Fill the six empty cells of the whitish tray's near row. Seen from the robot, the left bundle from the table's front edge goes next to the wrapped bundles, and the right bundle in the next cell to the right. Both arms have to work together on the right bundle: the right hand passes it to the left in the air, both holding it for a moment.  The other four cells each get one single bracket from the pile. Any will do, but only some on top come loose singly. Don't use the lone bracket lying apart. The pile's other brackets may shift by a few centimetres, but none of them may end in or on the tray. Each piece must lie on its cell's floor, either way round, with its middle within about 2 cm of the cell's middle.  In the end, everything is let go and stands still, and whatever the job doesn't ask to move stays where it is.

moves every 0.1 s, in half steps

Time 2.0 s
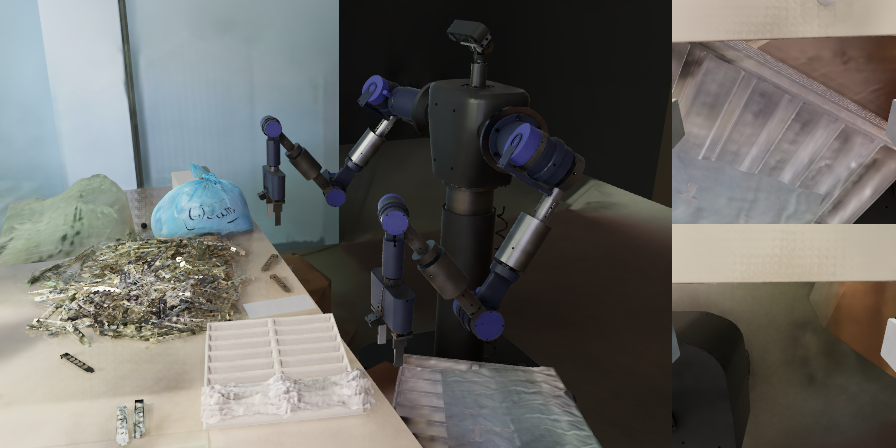C520 R445699802498600498467501594090e498685830 L528700583500600502469498595090e583686596

L488502510502504501500e495498502
L447502536502516507500e480494508
L403506573504534512500e462488518
L369508616505546515500e446482527
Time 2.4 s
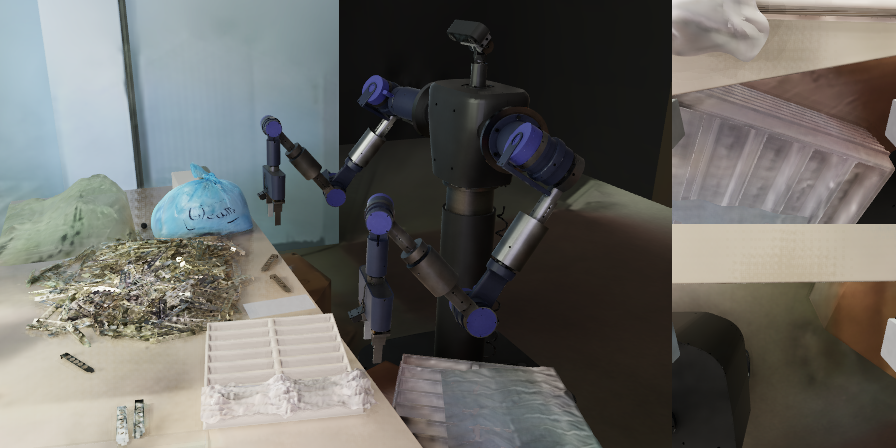C520 R445699802498600498467501594090e498685830 L515703595496600506487494599090e578685599

L347510657508556518500e432474535
L342510694510564520500e425468543
L351506723510566520500e418460549
L367504743509568522500e416452557
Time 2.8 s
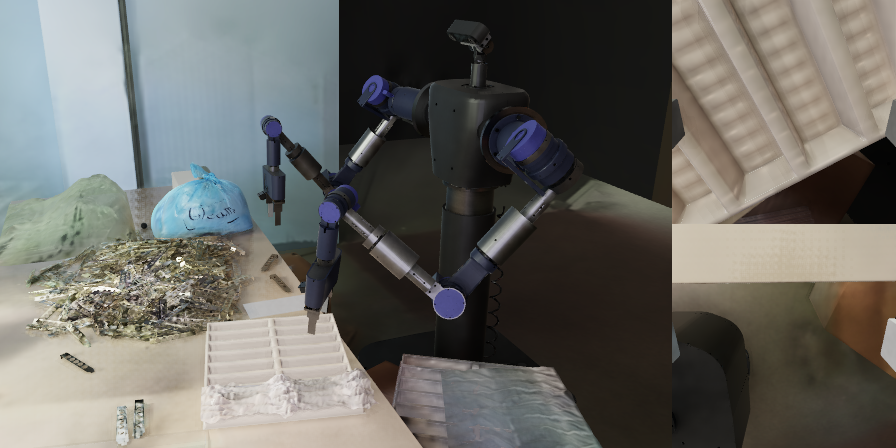C520 R445699802498600498467501594090e498685830 L483706638488598517536488592090e562678609

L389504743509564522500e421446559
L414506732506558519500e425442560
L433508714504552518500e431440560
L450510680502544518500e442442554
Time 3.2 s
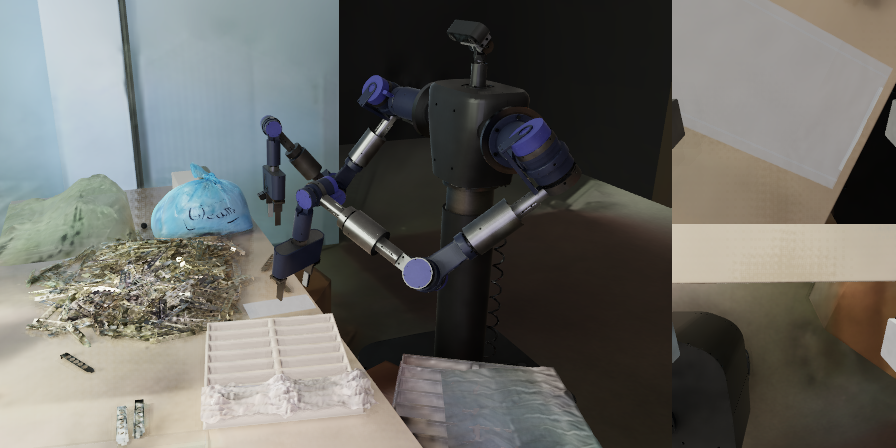C520 R445699802498600498467501594090e498685830 L466710686485595528573491568090e548666621

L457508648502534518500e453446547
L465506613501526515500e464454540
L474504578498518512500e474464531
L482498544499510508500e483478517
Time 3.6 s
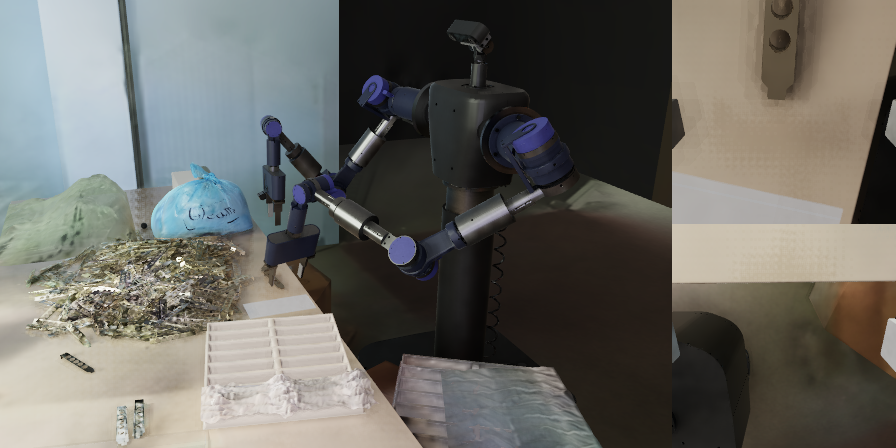C520 R445699802498600498467501594090e498685830 L461712707482593531584498555090e541658629

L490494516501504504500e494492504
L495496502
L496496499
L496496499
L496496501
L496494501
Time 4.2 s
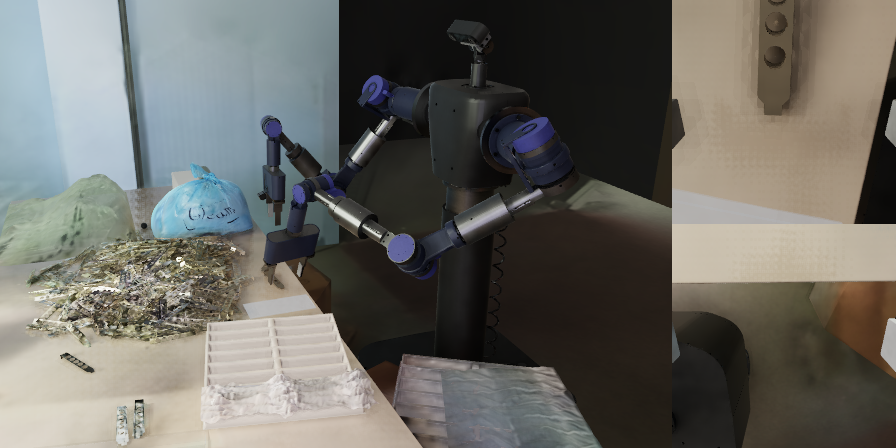C520 R445699802498600498467501594090e498685830 L460712709481593531585499553090e540657630

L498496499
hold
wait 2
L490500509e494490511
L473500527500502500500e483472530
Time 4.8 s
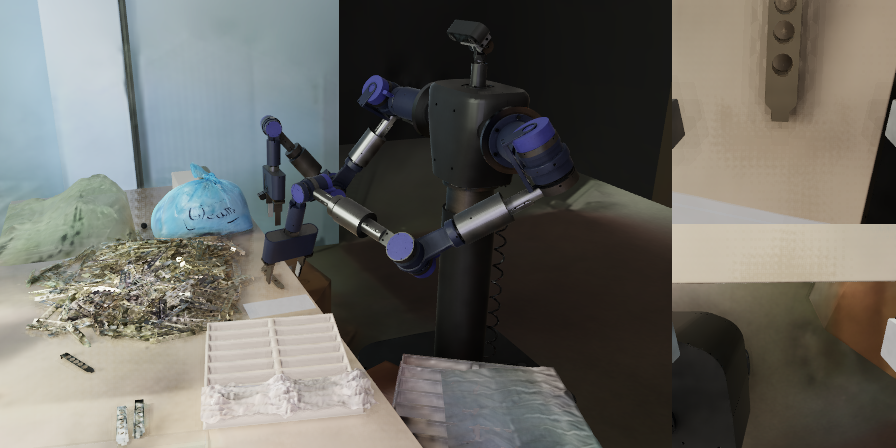C520 R445699802498600498467501594090e498685830 L458712710481593531585499553090e539656631

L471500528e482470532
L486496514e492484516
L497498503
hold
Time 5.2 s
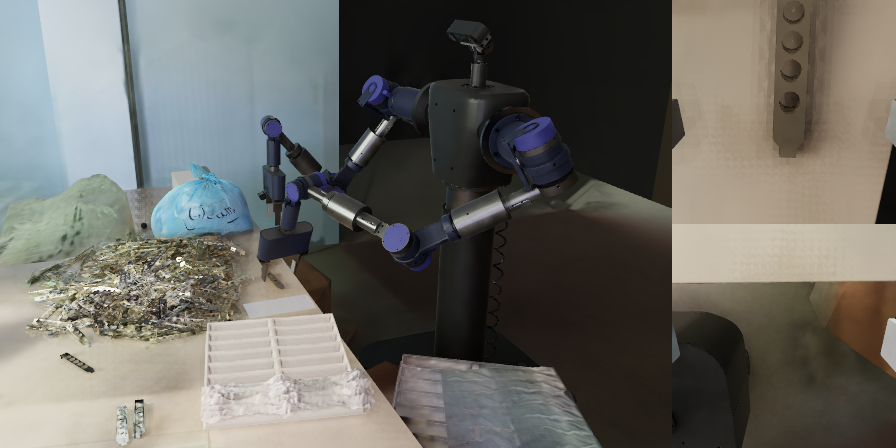C520 R445699802498600498467501594090e498685830 L455712713481593532585500552090e537653635

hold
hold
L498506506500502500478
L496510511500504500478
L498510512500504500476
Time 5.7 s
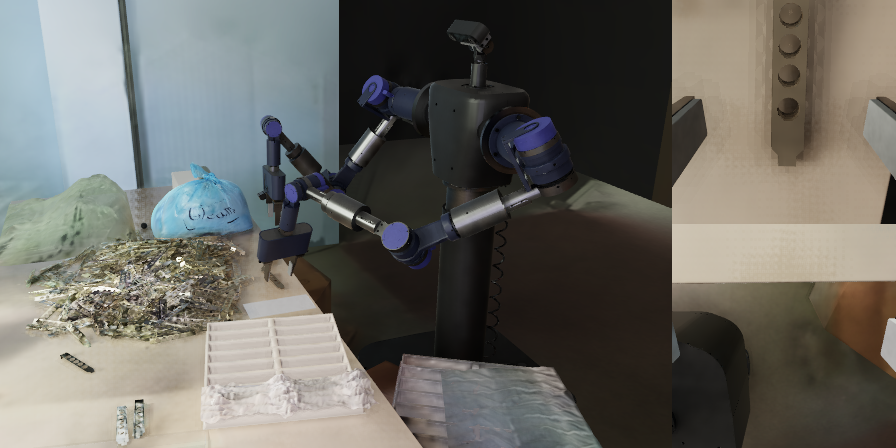C520 R445699802498600498467501594090e498685830 L455713715482593532586500551063e537652636

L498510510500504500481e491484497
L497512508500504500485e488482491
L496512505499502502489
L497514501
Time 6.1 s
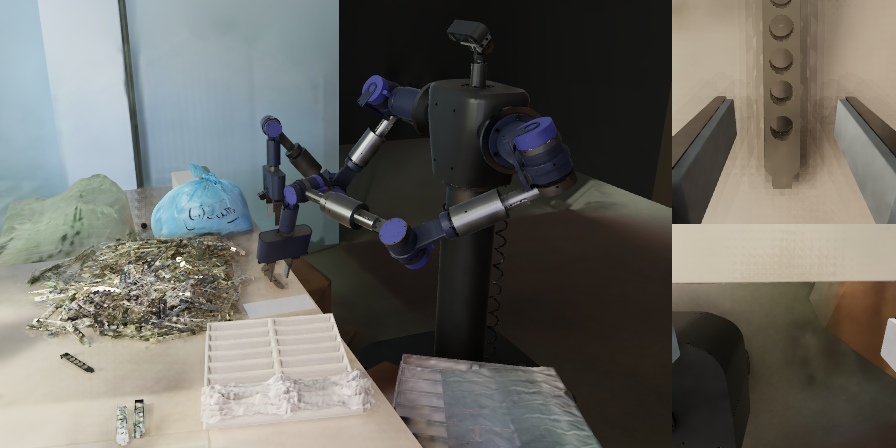C520 R445699802498600498467501594090e498685830 L454715717482593533587500549043e536650636

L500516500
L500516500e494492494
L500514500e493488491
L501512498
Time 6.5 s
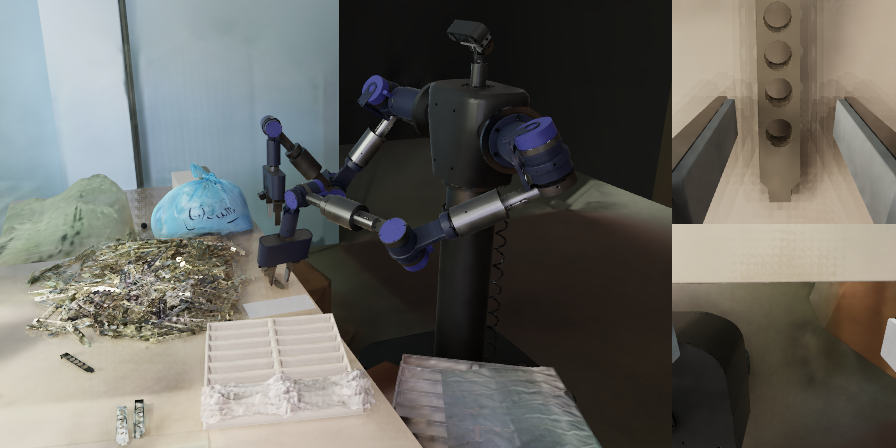C520 R445699802498600498467501594090e498685830 L454718717482593533588500548042e535649635

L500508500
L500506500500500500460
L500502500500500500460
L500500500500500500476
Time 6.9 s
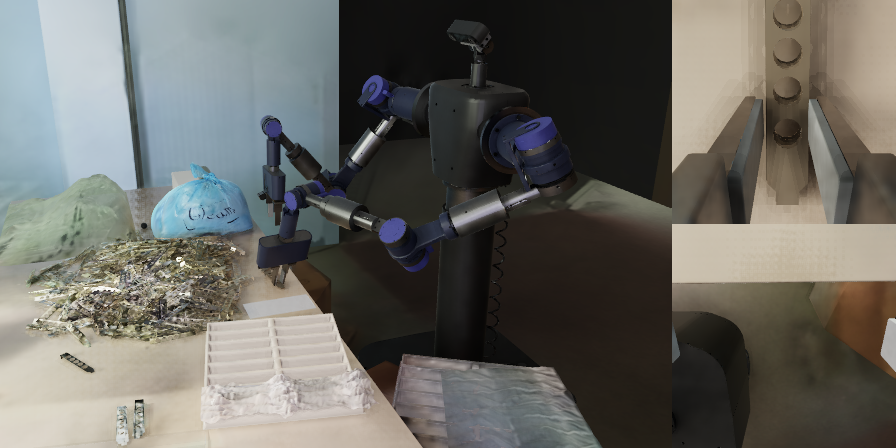C520 R445699802498600498467501594090e498685830 L454719717481593533587500549019e535649635

L500500500500500500481
L500500500500500500481
L500500500500500500481
L500490500
L500480500
L501468498e484474486
L498456499e479468482
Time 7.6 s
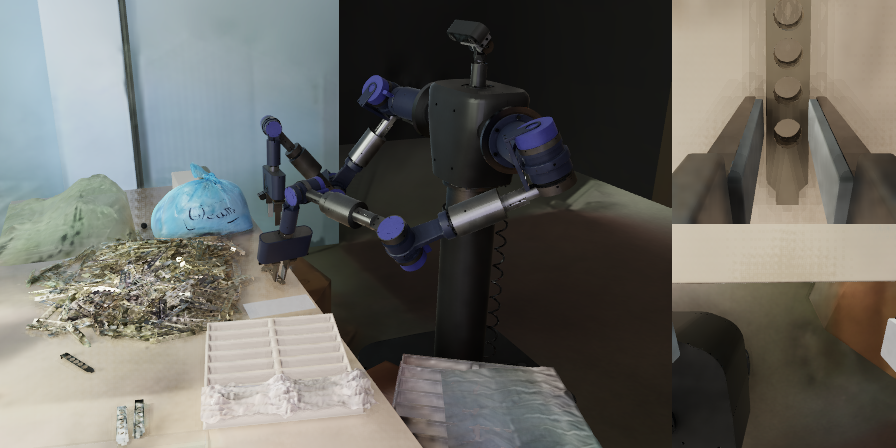C520 R445699802498600498467501594090e498685830 L455716717482593533587500549019e534647633

L503446474499490497490
L514440450498480495490
L515450446498480495490
L511464451497482497490
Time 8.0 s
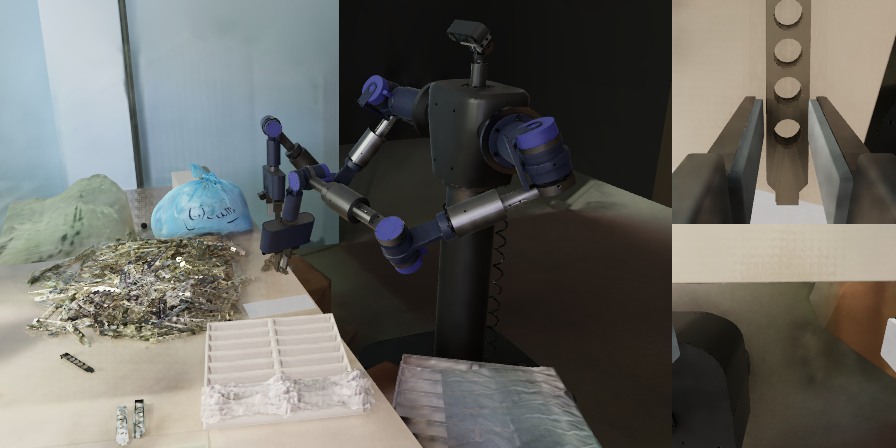C520 R445699802498600498467501594090e498685830 L457703708481594529580498559019e532645624

L512468455497484497490
L512470455499484496490
L508484473499490497490e497492473
L501496492e496490488
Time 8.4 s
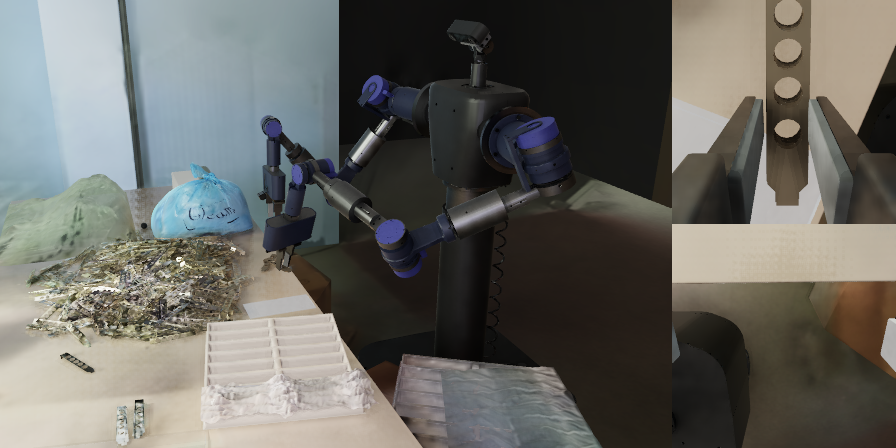C520 R445699802498600498467501594090e498685830 L459699701481595525574497567019e532644618

hold
hold
hold
L502498490500498500490e505506493
L504498459501490496490e514522479
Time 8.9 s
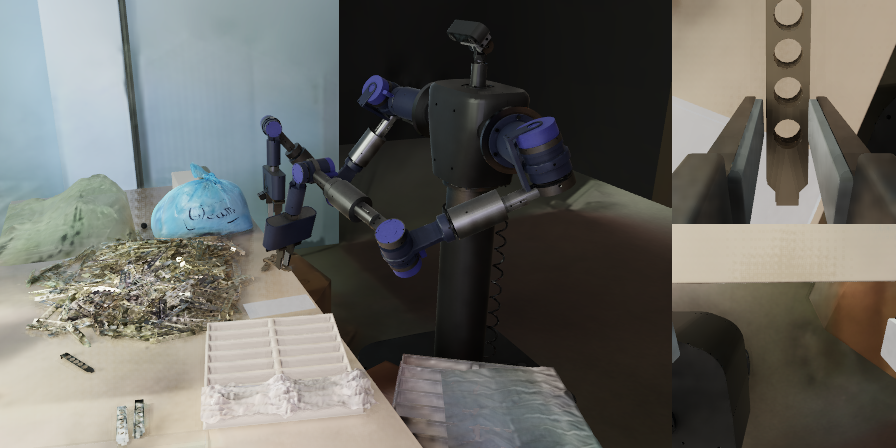C520 R445699802498600498467501594090e498685830 L459698699480595525574497568019e533645616

L505500415502480494490e527542461
L510502372501470492490e541558447
L518506328500460489490e557568438
L529510291498452489490e570574430
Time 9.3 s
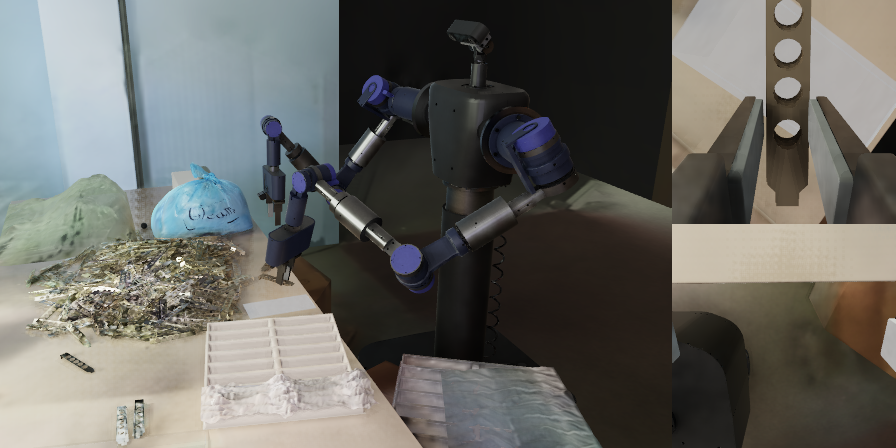C520 R445699802498600498467501594090e498685830 L462698668481596521554493584019e542657605

L547514260496444488490e582574427
L569516244494438487490e592570429
L590516245490436486490e592560435
L604514265490440488490e589548443
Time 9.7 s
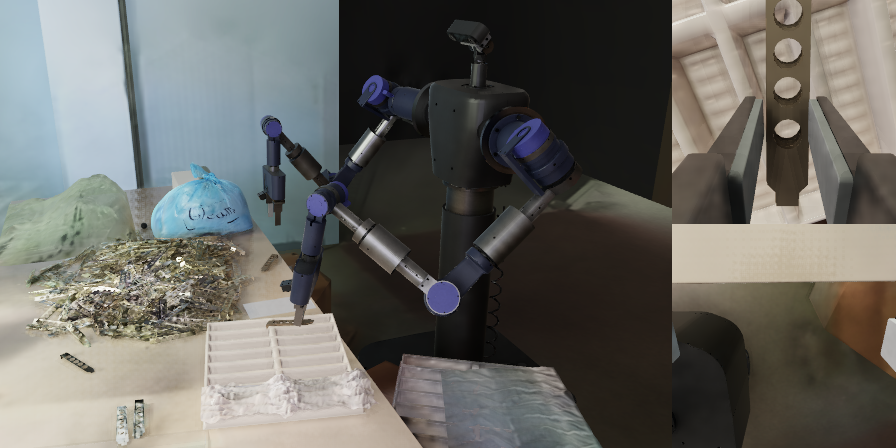C520 R445699802498600498467501594090e498685830 L478701615484598507510495599019e560670591

L606510300491446488490e579538452
L592506351493458491490e561526467
L557502412496476494490e535514481
L522502468499490497490e513504492
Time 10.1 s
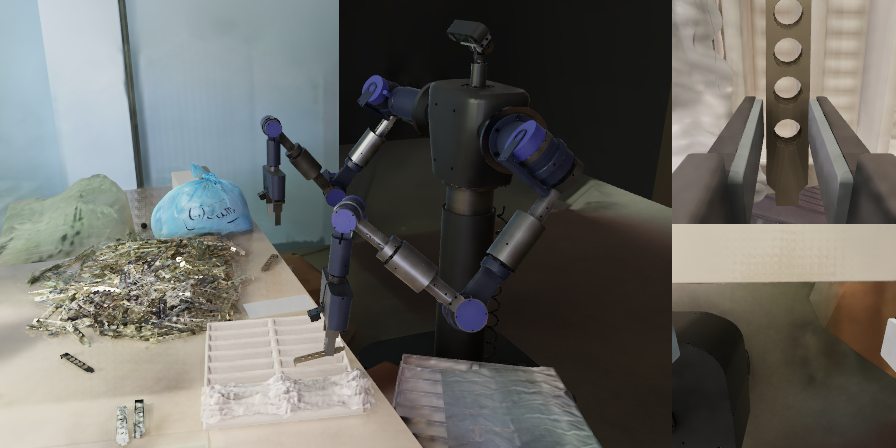C520 R445699802498600498467501594090e498685830 L494702587489599499484500599019e571676585

L504500495
hold
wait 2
L495508496
L489514494
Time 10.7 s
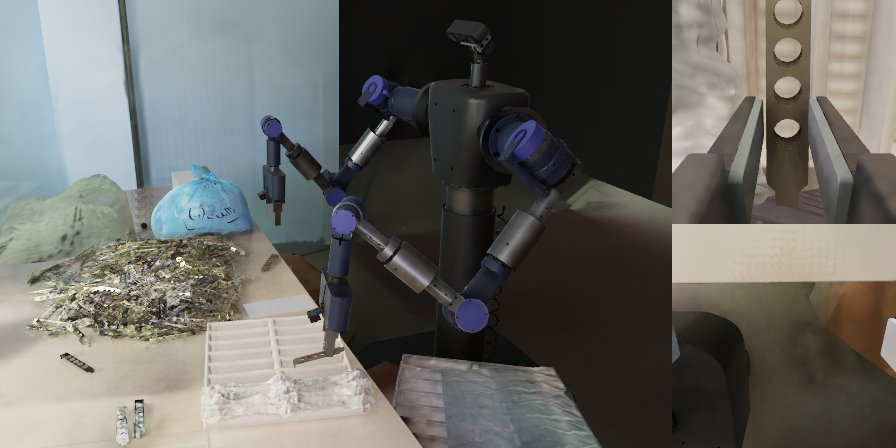C520 R445699802498600498467501594090e498685830 L493702587489599499483500599019e572676584

L489516494
L489516494
L491516497
L492518497
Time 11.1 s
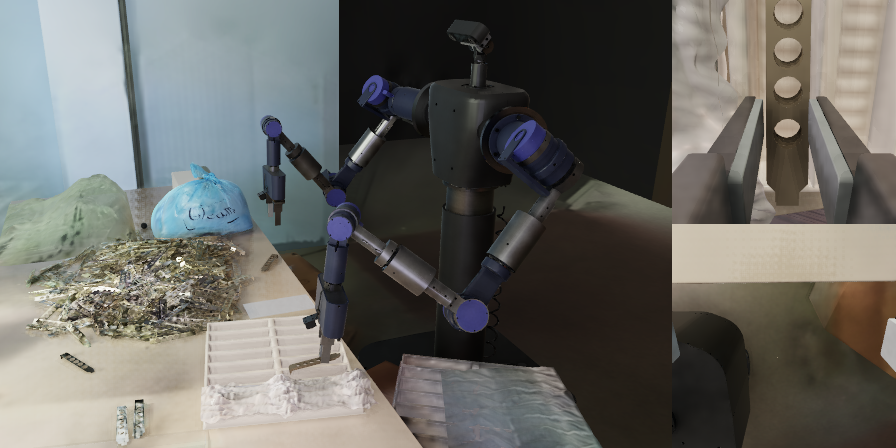C520 R445699802498600498467501594090e498685830 L491705586489599499483500599019e572676584

L499522497
L500524500
L500522500
L500520500
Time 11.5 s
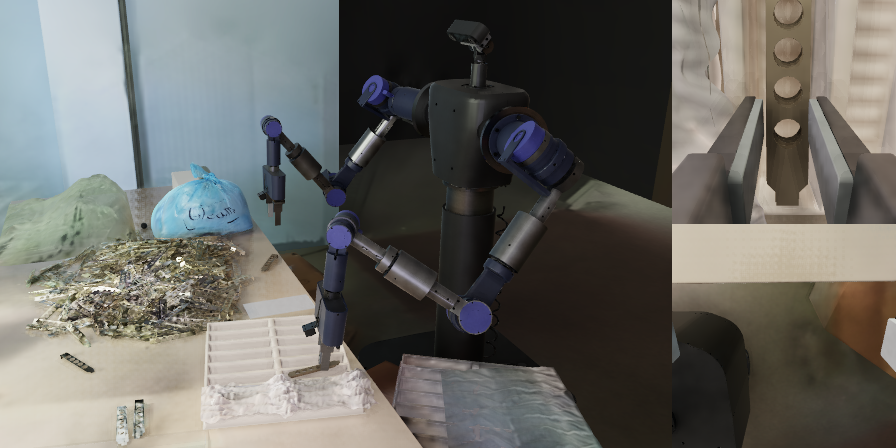C520 R445699802498600498467501594090e498685830 L491710586489599498483500599019e574677584

L500514500
L502510501
L502506501498500499514
L500502500498500499505
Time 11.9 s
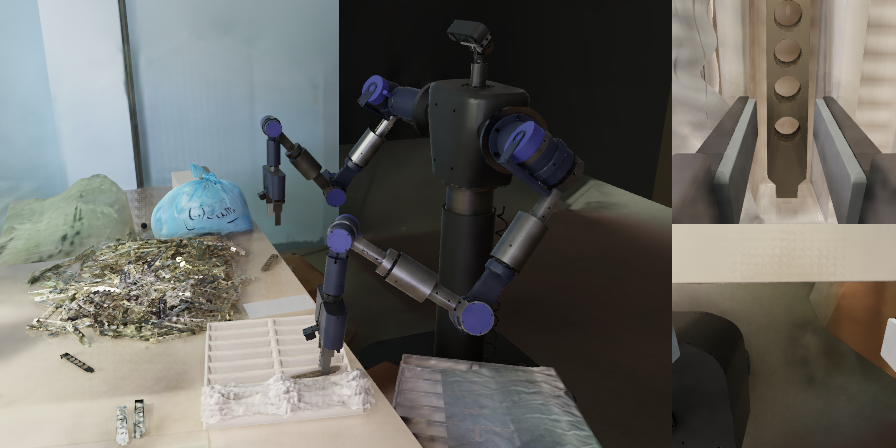C520 R445699802498600498467501594090e498685830 L491712585489599498483500599026e575678584

hold
hold
hold
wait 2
L500482500
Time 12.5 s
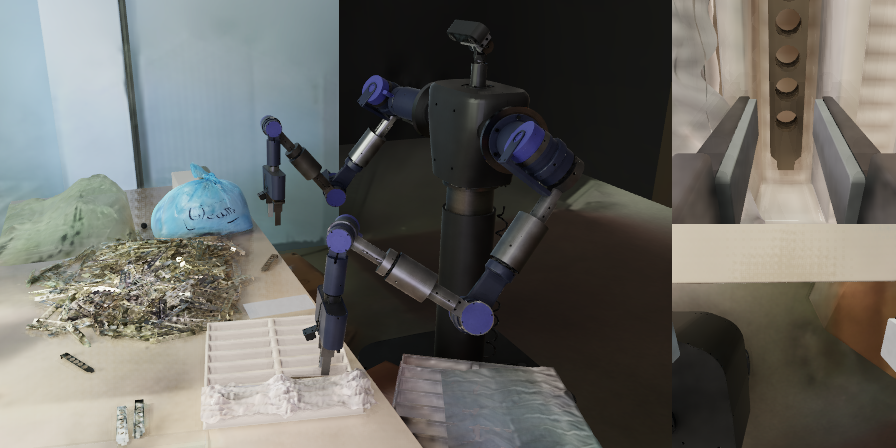C520 R445699802498600498467501594090e498685830 L491712585489599497483501599024e574677584

L500464500
L493446525501510503540
L488438551502520505540
L491464535502512505540
